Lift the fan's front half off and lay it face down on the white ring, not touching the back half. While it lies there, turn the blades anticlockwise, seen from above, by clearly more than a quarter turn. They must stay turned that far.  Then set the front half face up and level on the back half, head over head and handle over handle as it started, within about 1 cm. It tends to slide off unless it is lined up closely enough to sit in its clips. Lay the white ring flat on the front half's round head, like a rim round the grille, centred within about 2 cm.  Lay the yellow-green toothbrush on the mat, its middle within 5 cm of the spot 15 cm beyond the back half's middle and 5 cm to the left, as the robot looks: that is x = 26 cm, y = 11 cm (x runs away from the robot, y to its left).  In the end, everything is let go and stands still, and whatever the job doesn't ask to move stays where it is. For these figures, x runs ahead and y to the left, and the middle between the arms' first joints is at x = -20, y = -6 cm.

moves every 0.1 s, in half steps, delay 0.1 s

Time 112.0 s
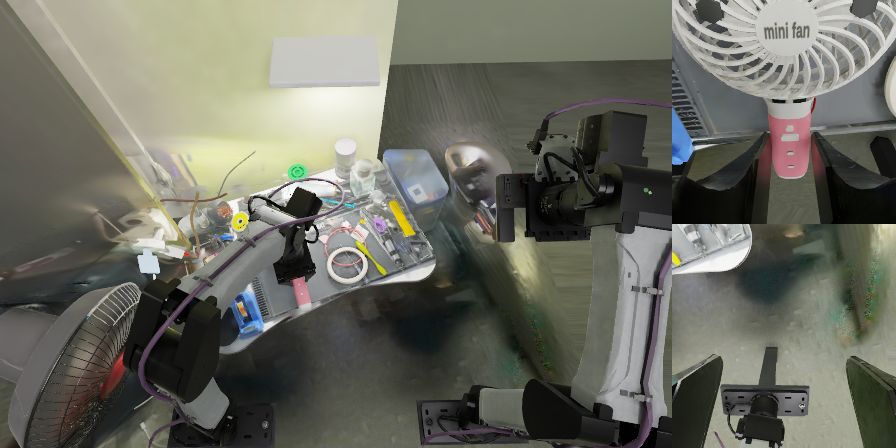C561 R574640324498589546600500503087 L476701325495598518595499532028

L497540497493494503490
L495542498493496503490
L494544496493498503490
L492546495493498503490
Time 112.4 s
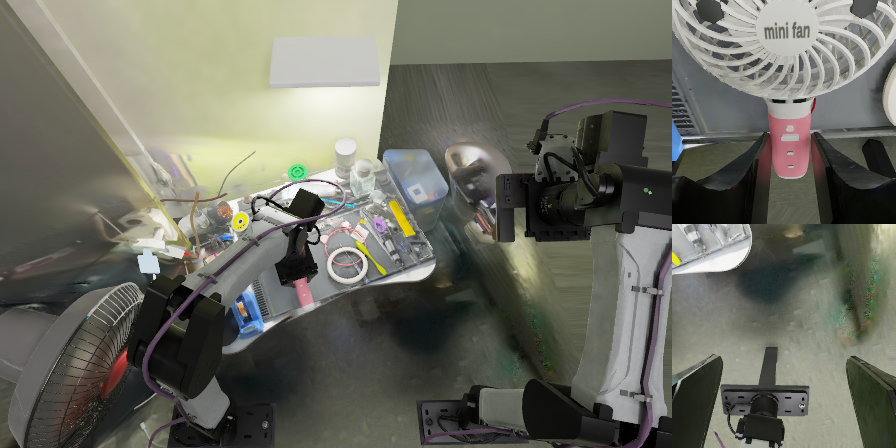C561 R574640324498589546600500503087 L476702324495598517594499533028

L493542492493498503490
L492538490491498504490
L491536487491498504519
L490536485489498504519
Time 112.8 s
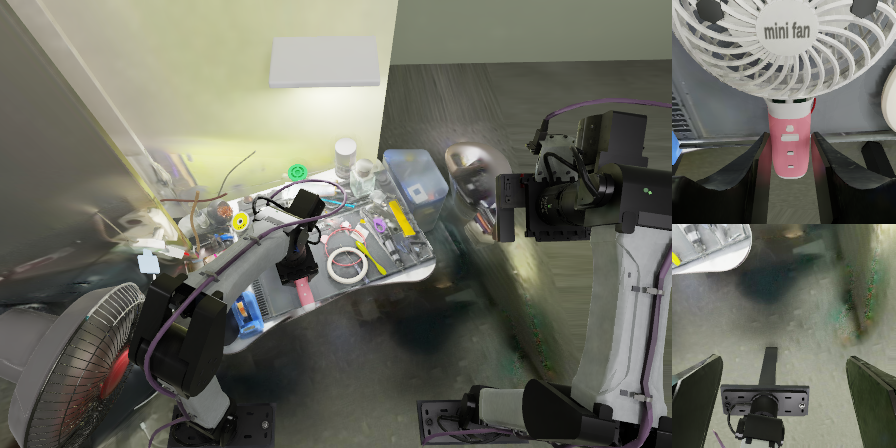C561 R574640324498589546600500503087 L476703325495598517594499533028

L491524482489504504518
L490512480489512504500
L495496482492526501500
L499482481495540498500
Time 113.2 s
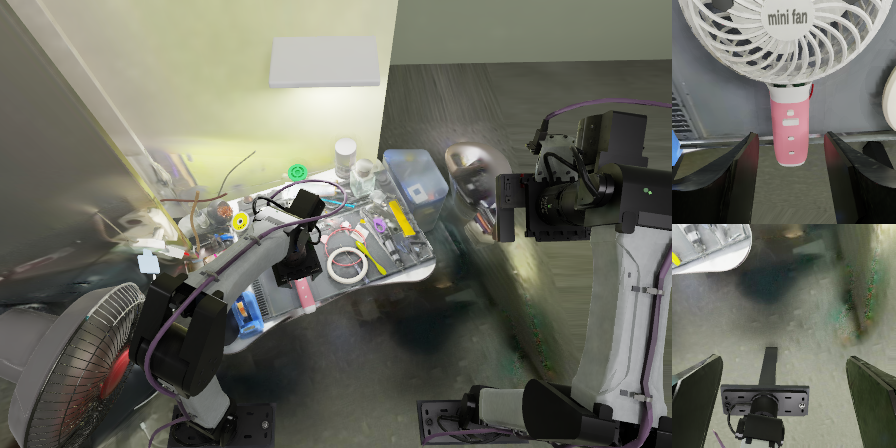C561 R574640324498589546600500503087 L476703325495598517595500531046

L509474486498550494488
L522468490501558491488
L531472492502562489492
L538482492502564489500
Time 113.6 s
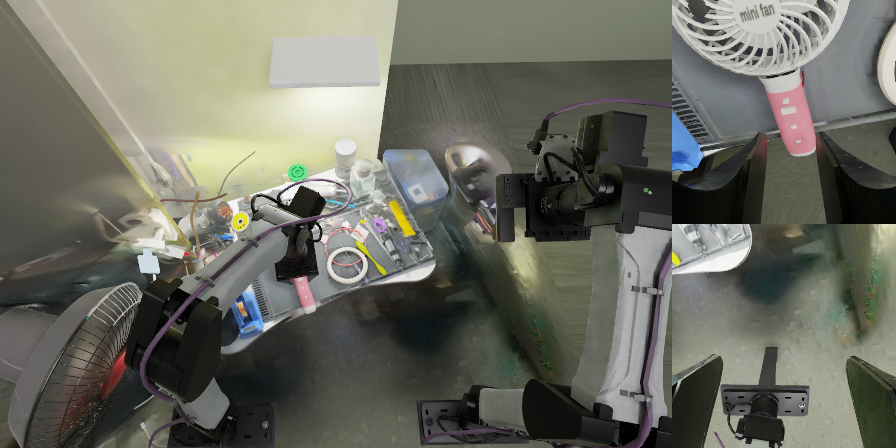C561 R574640324498589546600500503087 L477698325500598521600498508034

L538488492500564489500
L541490495502564489500
L543488501503564486500
L545490500503564486500
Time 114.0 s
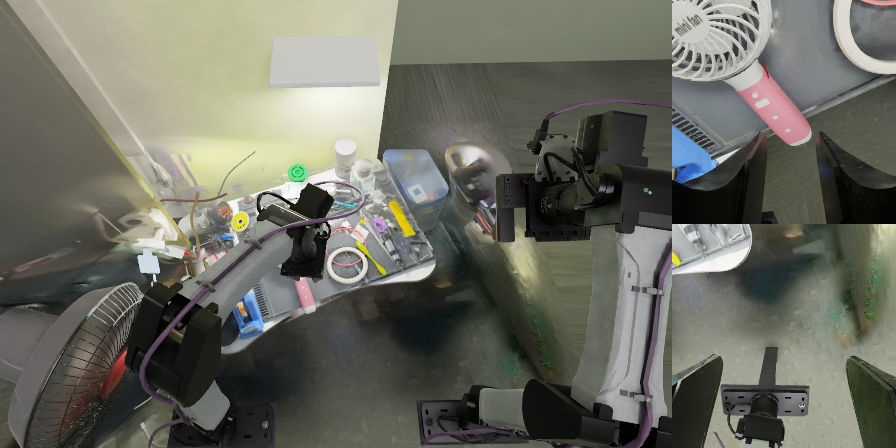C561 R574640324498589546600500503087 L481696325509598520598495480034

L545490500503564486500
L546492502505566485500
L546494502503566486500
L546496502503566486500
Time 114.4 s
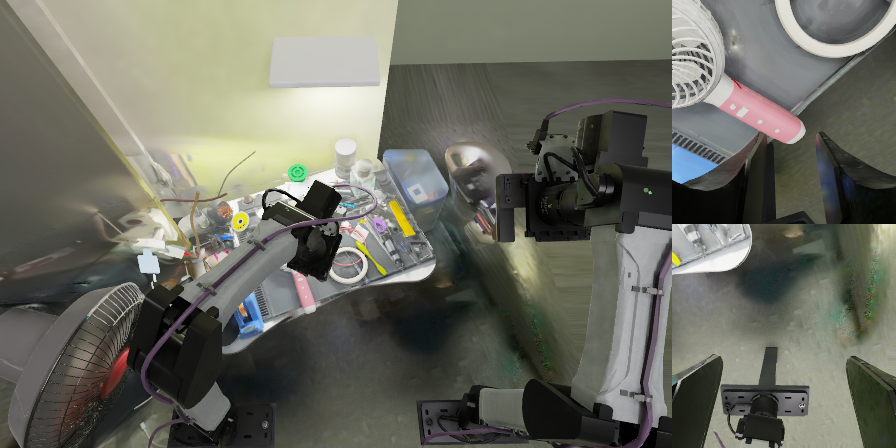C561 R574640324498589546600500503087 L486693326519596519588492453034

L549500505503566486500
L549510500501566487500
L549524498500566489500
L551536498500566489500
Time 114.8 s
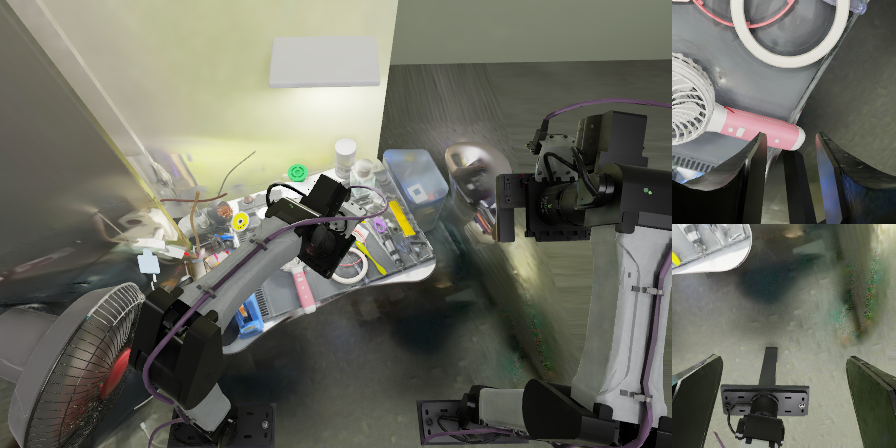C561 R574640324498589546600500503087 L492690328529594518571492430034

L551542498500566489500
L552540501501564487500
L545534504499548487500
L543532505501546487500
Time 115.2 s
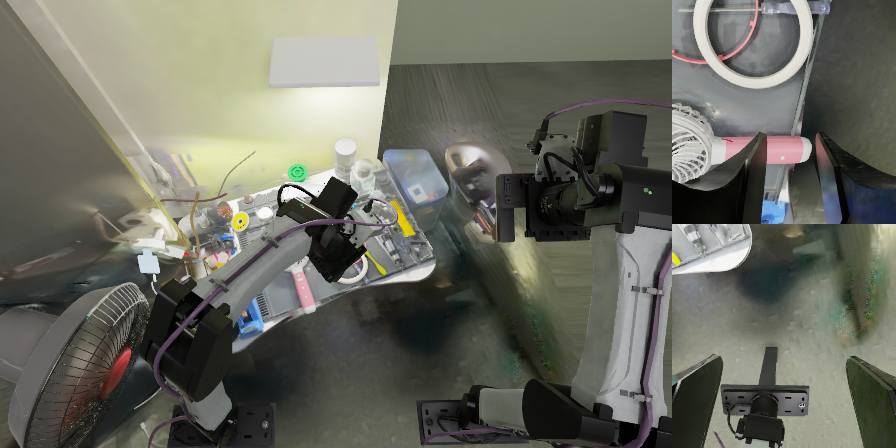C561 R574640324498589546600500503087 L496692327535593510550491414034

L542532503500544489500
L542532503500542489500
L537532503498534490500
L532532500496530491500
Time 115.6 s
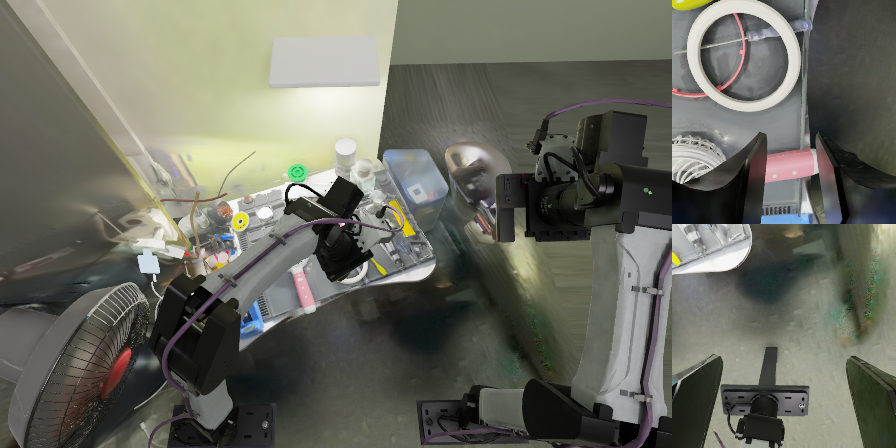C561 R574640324498589546600500503087 L499693328538592507535492407034

L532532500496528491500
L534534500496528491500
L533536498495526491500
L529534497495520491500
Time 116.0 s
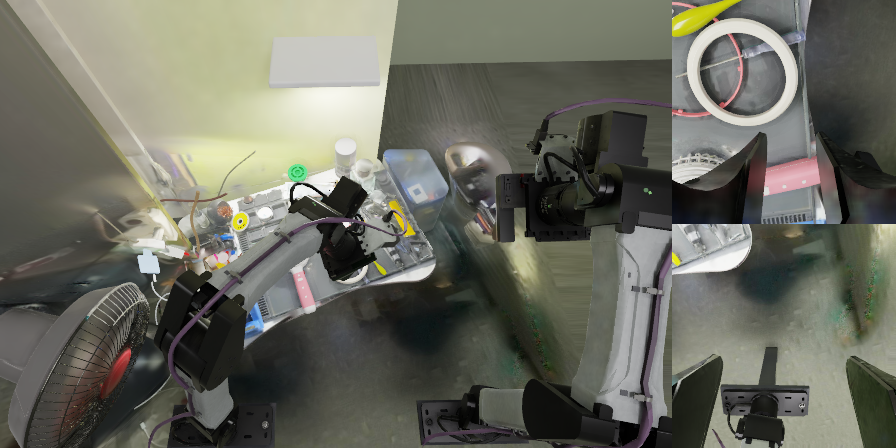C561 R574640324498589546600500503087 L502694329540592504525493404034

L525530499493516494500
L521526498493512494500
L520526497493510494500
L516530492492508495500
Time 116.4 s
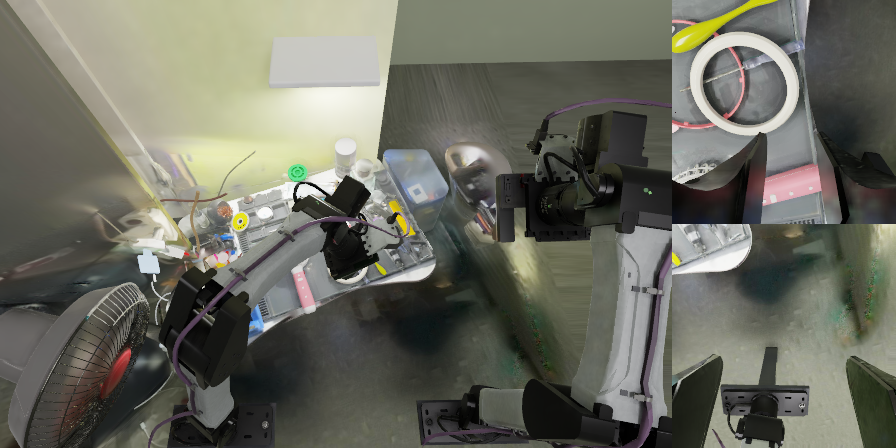C561 R574640324498589546600500503087 L503694330541591503522494403034

L516530492492508495500
L512526493492506497500
L509518496497504497500
L506508498
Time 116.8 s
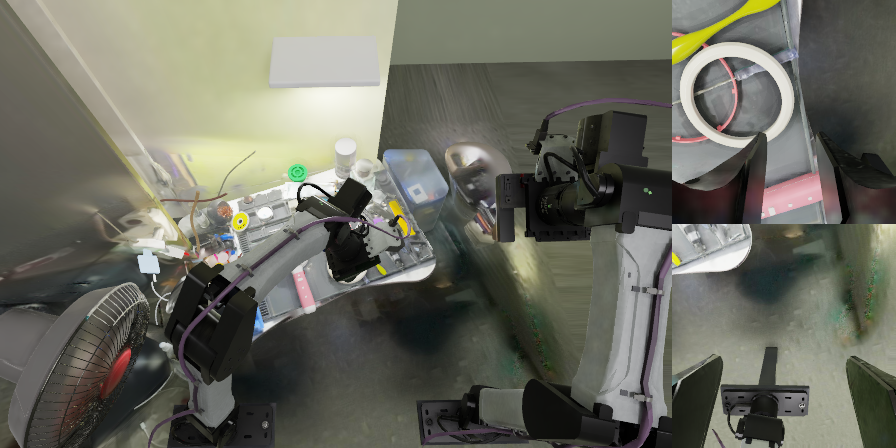C561 R574640324498589546600500503087 L504698329542591499519490402034

hold
L499504496
L494504496
L493504494
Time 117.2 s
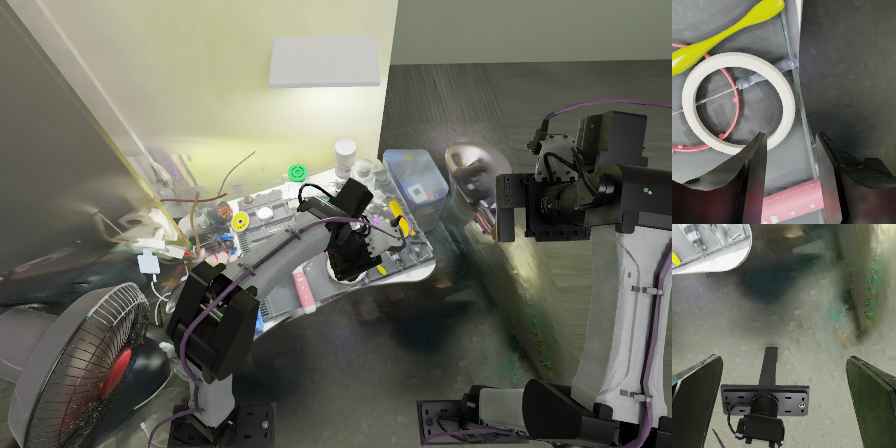C561 R574640324498589546600500503087 L505698329543590499518490402034

L494502496
L495500498
hold
hold
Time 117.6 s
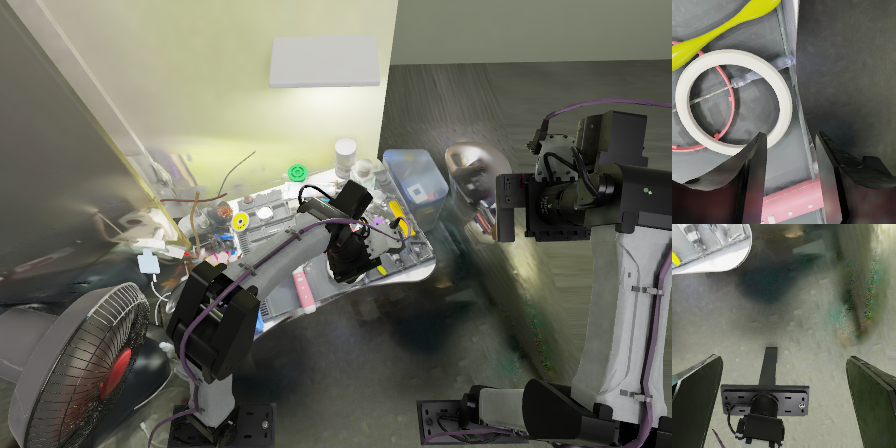C561 R574640324498589546600500503087 L505699329543590498518490402034

L498496501
hold
L504514505504500499500
L509534512505498496500
L510544509
L510544509
L509538507504500499500
